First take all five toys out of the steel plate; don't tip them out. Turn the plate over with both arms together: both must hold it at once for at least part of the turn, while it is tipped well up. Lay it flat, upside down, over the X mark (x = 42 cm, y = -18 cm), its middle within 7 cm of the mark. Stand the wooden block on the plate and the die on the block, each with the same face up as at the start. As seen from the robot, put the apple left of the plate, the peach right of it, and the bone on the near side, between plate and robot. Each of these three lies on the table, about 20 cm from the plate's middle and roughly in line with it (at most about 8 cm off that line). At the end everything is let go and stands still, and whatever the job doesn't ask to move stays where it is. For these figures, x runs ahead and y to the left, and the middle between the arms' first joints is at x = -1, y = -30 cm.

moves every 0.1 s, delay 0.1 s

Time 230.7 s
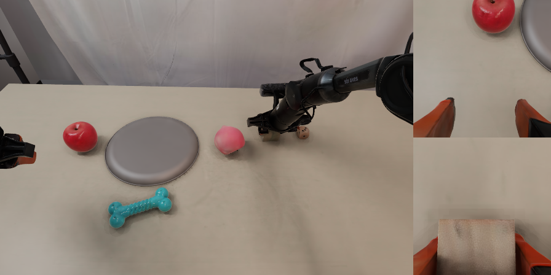C546 R551623376495588547600500509049 L417587318501586551600499499050

R497500499500499500460 L500503497
R497500499500499500460 L500503497
R497500499500499500460 L501503498
R498493499 L501503498
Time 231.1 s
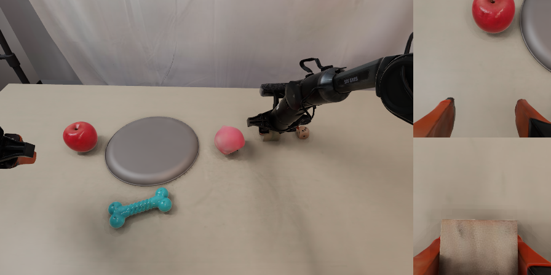C546 R551623376495588547600500509047 L417587318501586551600499499050

R498487499 L501503498
R498475499 L501503498
R498464499 L501503498
R498462499 L501503498
R498466499 L501503498
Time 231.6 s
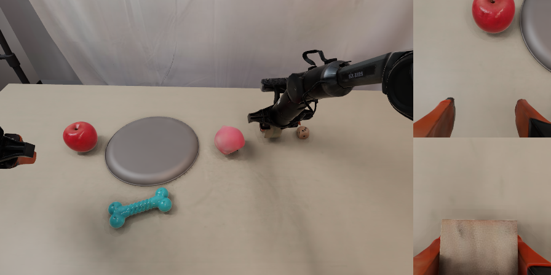C546 R551618376496589546599499510047 L417587318501586551600499499050

R499479498 L501503498
R499487498 L500503498
R499491498 L500503497
R499492498 L500503497
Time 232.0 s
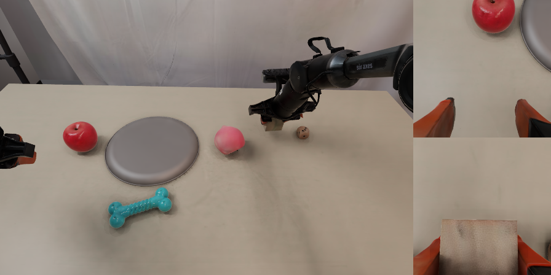C546 R550613376496589546599499511047 L417587318501586551600499499050

R499492499 L501503498
R499491499 L501503498
R499492499 L501503498
R499492499 L501503498
R499492499 L501503498
R499491499 L501503498
R499491499 L501503498
R500493499 L501503498
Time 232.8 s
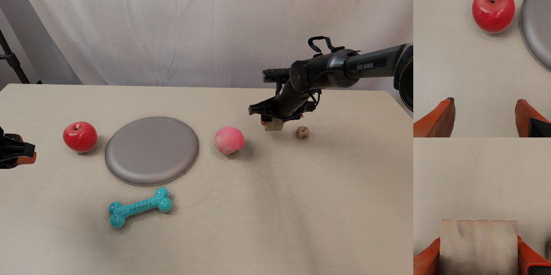C546 R550612376496589546599499510047 L417587318501586551600499499050

R500494500 L501503498
R500494500 L501503498
R500494500 L500503498
R500495499 L500502498
R500495499 L500502498
R500495499 L501502498
R500495499 L501502498
R500495499 L501502498
R500496499 L501502498
R500498499 L501502498
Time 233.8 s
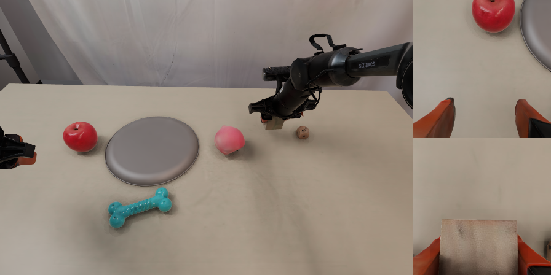C546 R550611376495588547599500511047 L417587318501586551600499499050

L500502498
L500502498
L500502499
L501501499
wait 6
R494492499500498500490
R487485497500496500490
R471474495500493500490
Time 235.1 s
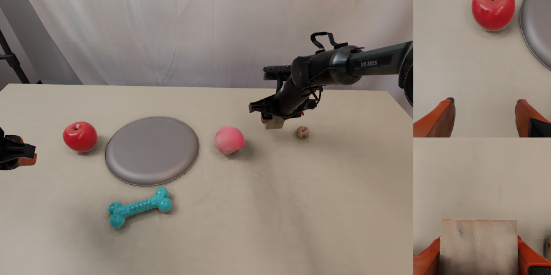C546 R550610375495589546599500511048 L417587317501587550600499499050

R457466493501490500490
R442469490501486500490
R433475487500485500490
R428485485500484500490
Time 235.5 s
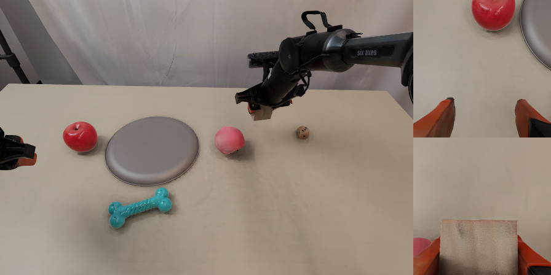C546 R536600373490588546598500522048 L417588317501587550600499499050

R426492484500485500490
R426499484499485500490
R427505485498486500490
R428508485498486499490
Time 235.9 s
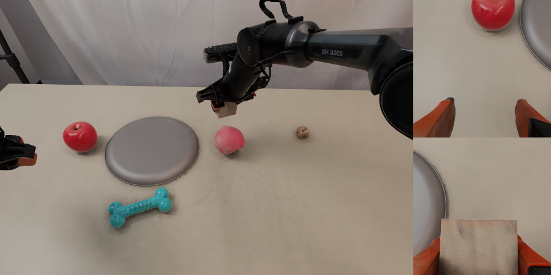C546 R511595369481588544592500540048 L417588317501587550600499499050

R427507484499487499490
R427510484499486499490
R428513484499485499490
R436527485499487499490
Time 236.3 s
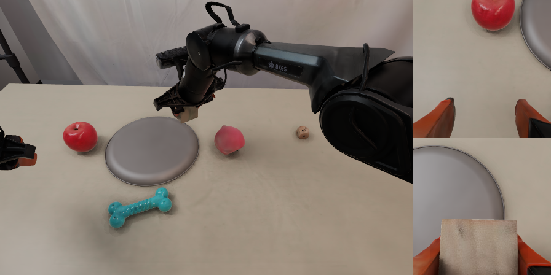C546 R486596364474588541584500555048 L417588317501587550600499499050

R443540486499489499490
R463548491498494499490
R480550495499497499490
R491539500
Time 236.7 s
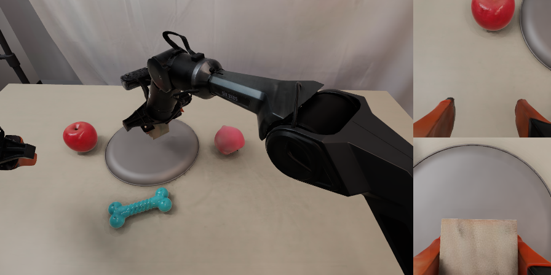C546 R470607360471589536577500564048 L417588317501587550600499499050

R495530502
R496524501
R497522500
R498517499500500500514
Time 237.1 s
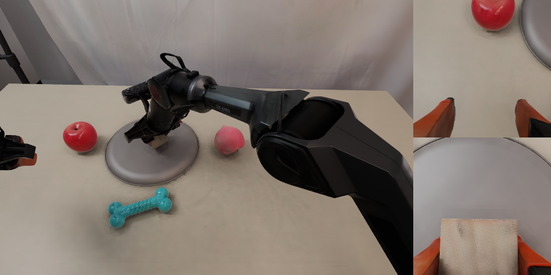C546 R469614360470588536577500564048 L417588317501587550600499499050

R498513499500500500508
R498510499500500500505
R498510498
R499511498
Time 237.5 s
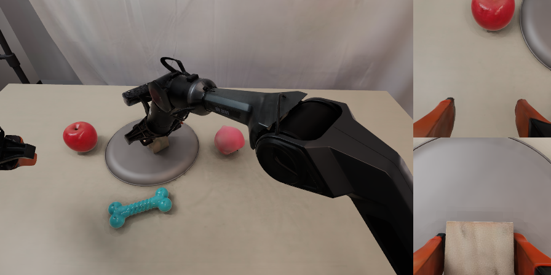C546 R469616361469588537577500564055 L417588317501587550600499499050

R499511498
R499511498
R499511497499500499516
R500510497499500499516
R503501493499500499508
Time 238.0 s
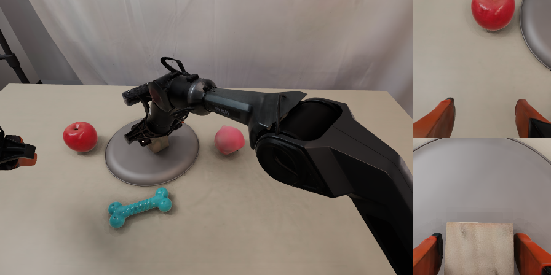C546 R469615361469588537577500564066 L417588317501587550600499499050

R507491489
R517473485499501499500
R524458483
R541456489500507500500
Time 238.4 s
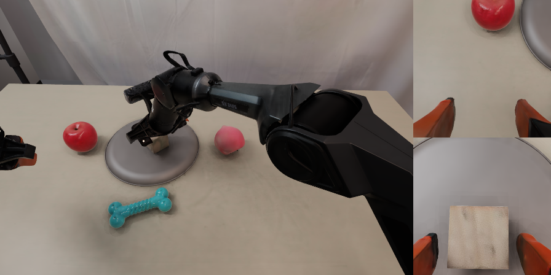C546 R472610358470588536577500564070 L417588317501587550600499499050

R557461497499512499500
R570477504499515499500
R577489507499516498500
R580498508499515498500
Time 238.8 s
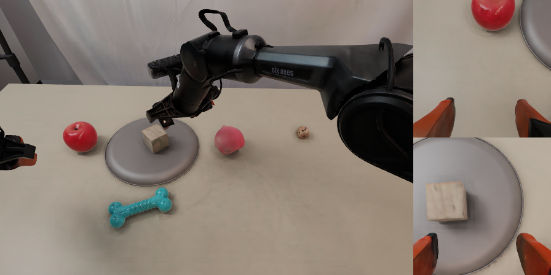C546 R490595356473588539584501555070 L417588317501587550600499499050

R578502510500515499500
R577503511501514500500
R577504510501514500500
R576504509500514500500
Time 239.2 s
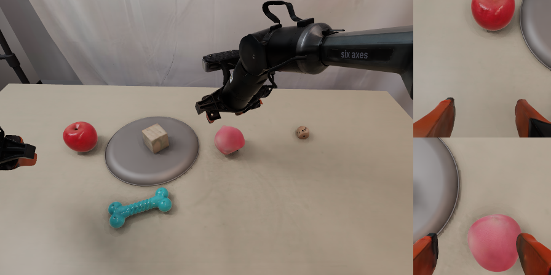C546 R517594359482589543592500539070 L417588317501587550600499499050

R575504509500514500500
R575506508500513500500
R575508508501513500500
R574516508501514500496
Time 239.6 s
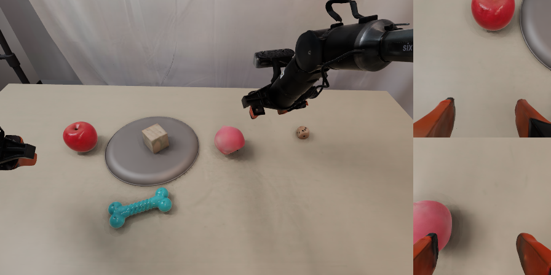C546 R544594362489589545597500523070 L417588317501587550600499499050

R572522508500514500500
R561530507500513500500
R551537506500511500500
R536537503499508500500
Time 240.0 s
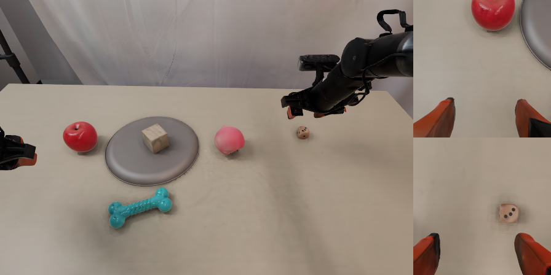C546 R567599365497588548600500507067 L417588317501587550600499499050

R525533501498506500500
R513522501499503500500
R506515500
R502512499
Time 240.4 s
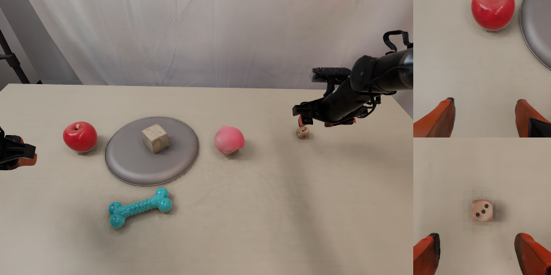C546 R575605366500588548600500500067 L417588317501587550600499499050

R501511498
R501511498
R501511498
R501511498
R501511498
R501511498
R501511498
R501511498
R501511498
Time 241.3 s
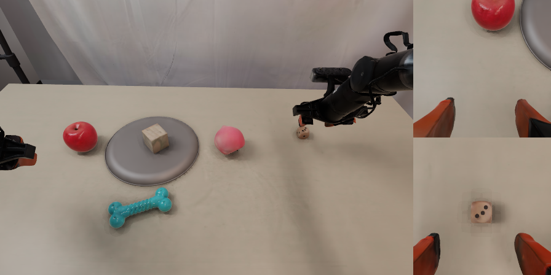C546 R575606366500587548600500500067 L417588317501587550600499499050

R501510498
R500506498
R500503499
hold
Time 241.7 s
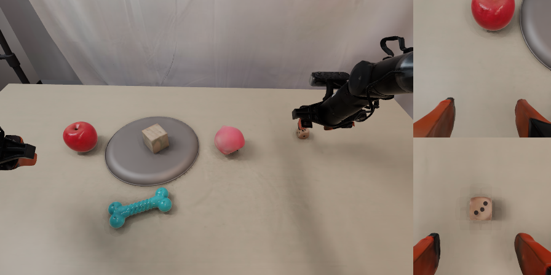C546 R575608365500588547600500500067 L417588317501587550600499499050

hold
R500508505
R501516509
R501526516
R502530523501501500500
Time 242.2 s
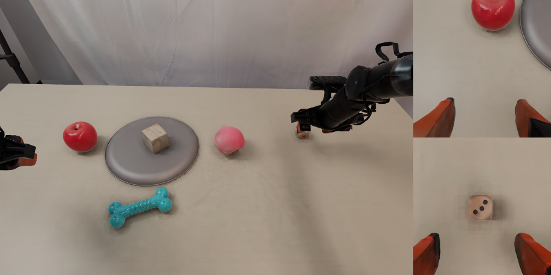C546 R575613366500589546600500500067 L417588317501587550600499499050

R501526524
R500521522
R499514518
R499509515
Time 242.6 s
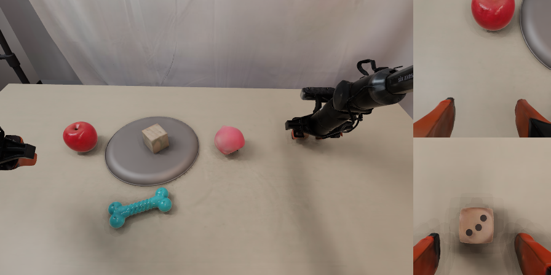C546 R576623371500589545600500500067 L417588317501587550600499499050

R498506513
R498504512
R498501509502500500460
R497499507502500500460
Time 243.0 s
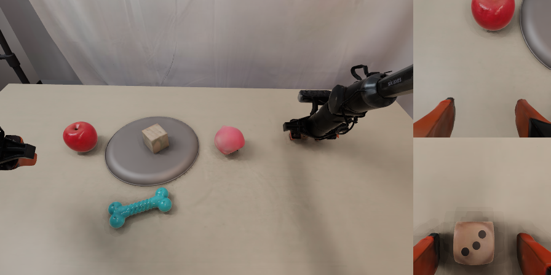C546 R576626374500589546600500499059 L417588317501587550600499499050

R498499504501500500460
R498500503500500500468
R498499503500500500475
R498499503500500500475
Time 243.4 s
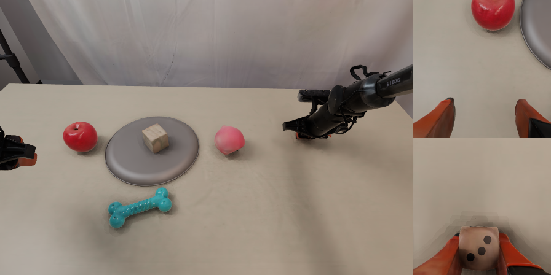C546 R576626374500588547600500499027 L417588317501587550600499499050

R498499503500499500475
R498491502
R498482502500497500490
R496463501500494500490
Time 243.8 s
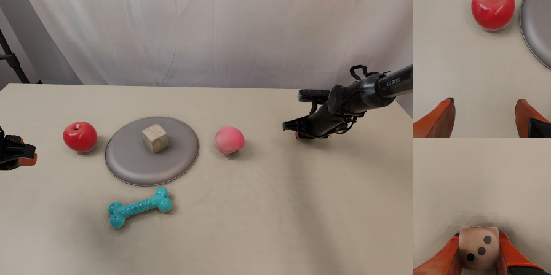C546 R576626374500589546600500499027 L417588317501587550600499499050

R495444502501491500490
R477435499502488500490
R460436494502485500490
R441451488501484500490
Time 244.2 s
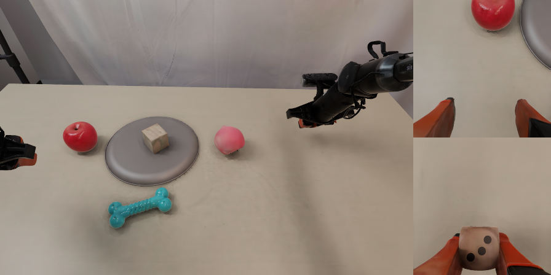C546 R573612374496589546600500509027 L417588317501587550600499499050

R428463484500483500490
R422474483500485500490
R422480482501486500490
R424483482501487500490
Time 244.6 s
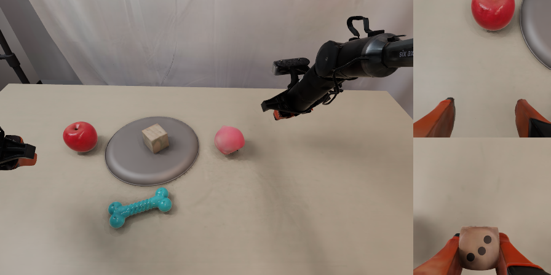C546 R550603369487589544596501527027 L417588317501587550600499499050

R425483483501488500490
R425483483502488500490
R424483483502488500490
R425486482501488500490
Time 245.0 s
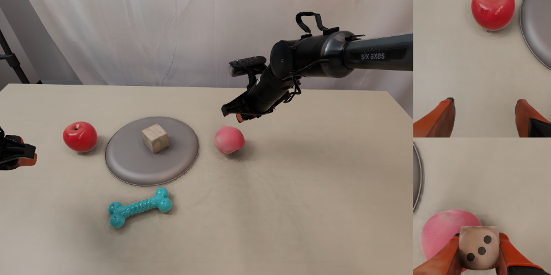C546 R524599363480588542591501541027 L417588317501587550600499499050

R425489482500488500490
R426491481500489499490
R427491481500489499490
R433491482500490499490
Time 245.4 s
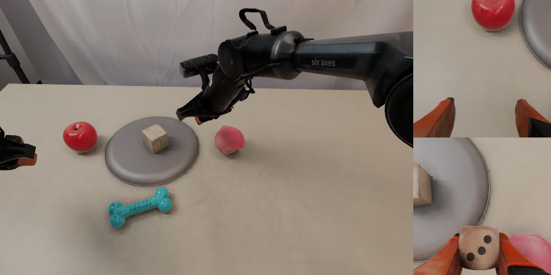C546 R498596357474588540584501554027 L417588317501587550600499499050

R440491484500490499490
R454493487500493499490
R465494490500494499490
R481495494500497499490
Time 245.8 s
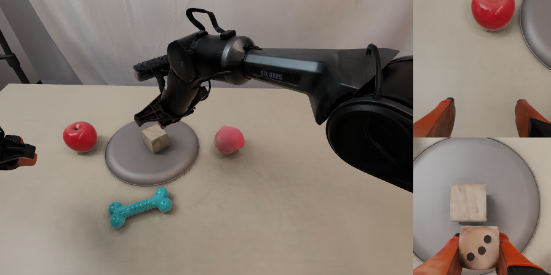C546 R479595353469588536578501563027 L417588317501587550600499499050

R492496497
R498496499
R499495500
R499495499
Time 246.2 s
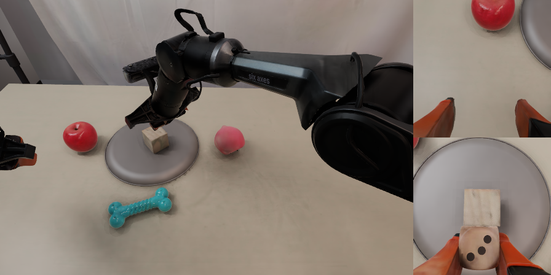C546 R476595352469588535577501564027 L417588317501587550600499499050

R499495499
R499495500
R499495500
R499495499
R499496499
R499496500
R499496499
R499495499
R495495506
R490495513
R485504520
R483513525
R489524519
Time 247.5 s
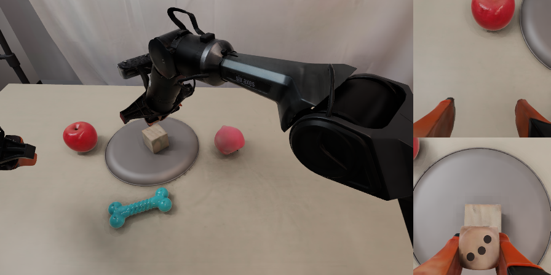C546 R471596356469588536577501564027 L417588317501587550600499499050

R495529511
R499524504
R498517503
R498512502
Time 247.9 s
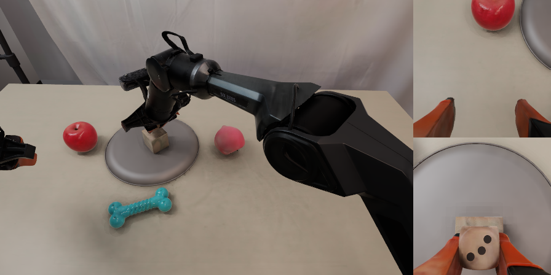C546 R470606360470589535577501564027 L417588317501587550600499499050

R499509502
R499505501
hold
R499499501501500500514
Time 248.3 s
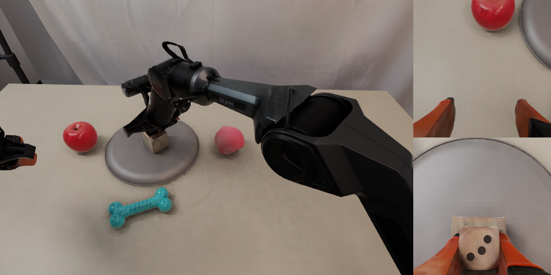C546 R470610360470589535577501564027 L417588317501587550600499499050

R500499500501500500513
R500499500501500500511
hold
hold
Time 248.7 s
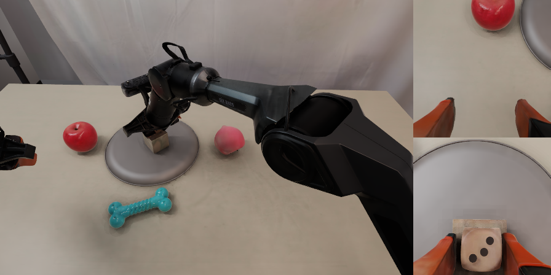C546 R469609360469588536577501564039 L417588317501587550600499499050

hold
R501499499500500499521
R501498499500500499521
R504489495500500499510
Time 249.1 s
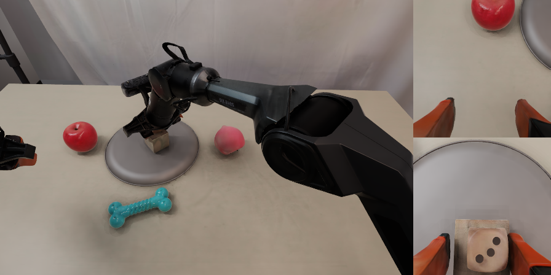C546 R469610360469588536577501564054 L417588317501587550600499499050

R507479491
R516462484
R522448479
R539449478502508501500
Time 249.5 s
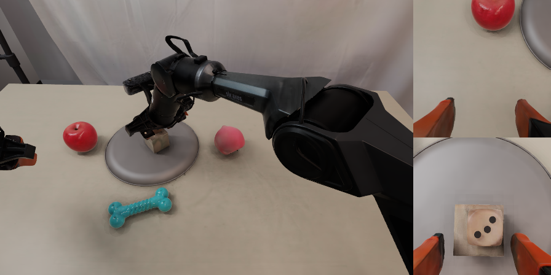C546 R473604357470589535577501564060 L417588317501587550600499499050

R554457479502517501500
R559472486502521501500
R557482492502522502500
R543488497502517502500
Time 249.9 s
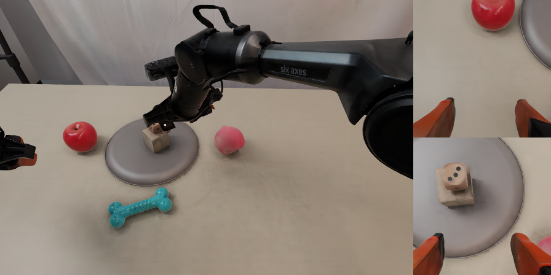C546 R490593349477589540586499551060 L417588317501587550600499499050

R532491498502513502500
R516491501503507502500
R506491502503503502500
R501492503502501502500
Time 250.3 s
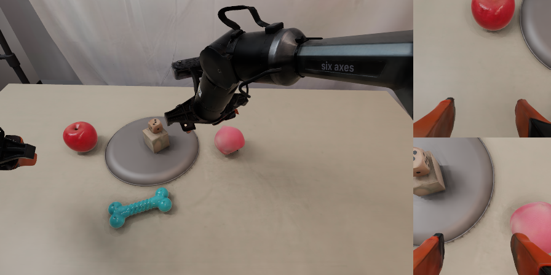C546 R500592347483589543592499539060 L417588317501587550600499499050

R500492503
R500492503
R499492503
R499492502
R499492502
R499492502
R499492502
R499492502
R499493502
R499495502
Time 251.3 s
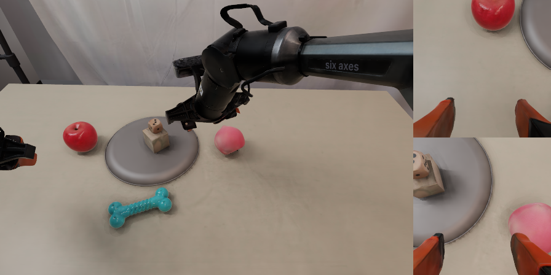C546 R501591348482588544592500539060 L417588317501587550600499499050

R499497502
R499497501
R499498501
R498498501
R498498501
R498498501
R498498501
R499498501
R499499500
hold
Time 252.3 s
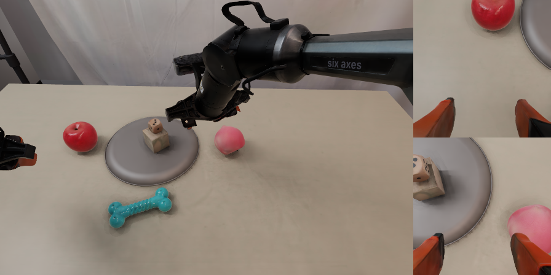C546 R501590348482588544592500538060 L417588317501587550600499499050

hold
hold
hold
hold
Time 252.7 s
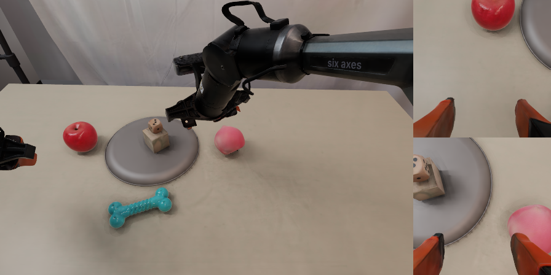C546 R501590348482588544592500538060 L417588317501587550600499499050

hold
hold
hold
hold
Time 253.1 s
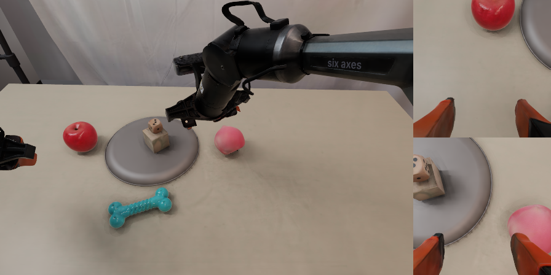C546 R501590348482588544592500538060 L417588317501587550600499499050

hold
hold
hold
hold
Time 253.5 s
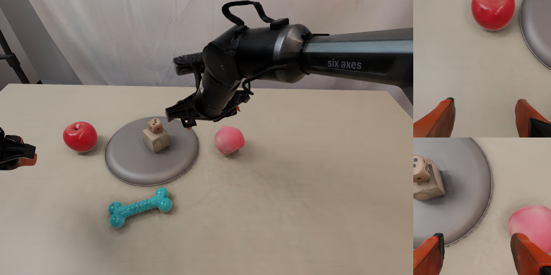C546 R501590348482588544592500538060 L417588317501587550600499499050

done
